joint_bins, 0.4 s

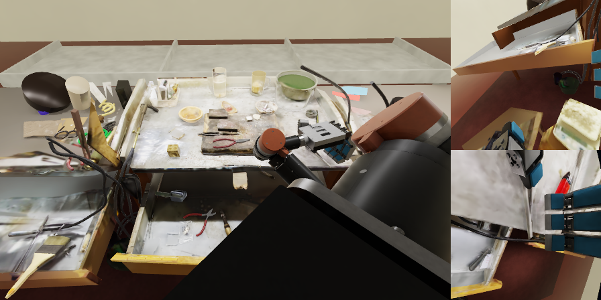R joints 118 -94 86 87 69 118 49, 273 -734 15, -18 -10 -98, 87 45 -21, 19, tips -102 -71 132, -92 -100 128, -66 -116 124, -40 -131 121. L joints -78 -75 -125 88 -71 -109 -4, 445 435 -153, 88 27 -40, 27 -96 -7, 144, tips -104 36 147, -157 205 127, -127 221 126, -94 234 127. Torso joints 422. Base. Head -44 45. Camera 110 -45 611, 51 -50 -70, -70 -71 -1

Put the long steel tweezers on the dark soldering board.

123 113 116 132 110 139 122 41 127 128 128 128 128 128 128 128 128 128 128 128 128 128 128 128 128 128 128 254 128 128 128 128 128 128 128 128 128 128 128 128 128 128 128 128 128 128
